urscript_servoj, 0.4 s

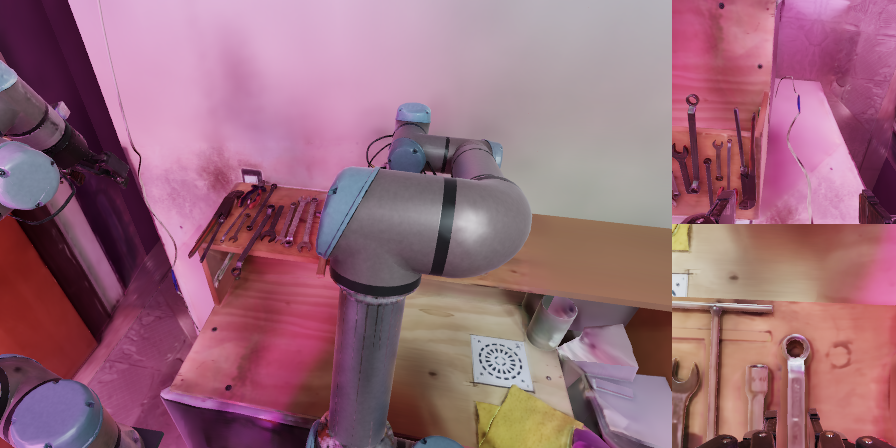R joints 85 -72 88 -105 -90 -4, 612 -233 347, -2 -1 -100, 1 100 -1, 24. L joints 73 -126 112 -102 -80 -16, 373 382 576, 48 2 -88, -4 100 1, 88. Camera -237 -186 1029, 76 12 -63, 15 -99 0
servoj([1.4835, -1.2514, 1.5432, -1.8333, -1.5749, -0.0659]) # right
rq_move(184) # right
servoj([1.2732, -2.2059, 1.9536, -1.7838, -1.4033, -0.2828]) # left
rq_move(0) # left

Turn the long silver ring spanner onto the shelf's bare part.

servoj([1.6931, -1.0329, 1.2438, -1.7688, -1.5648, 0.1280]) # right
rq_move(186) # right
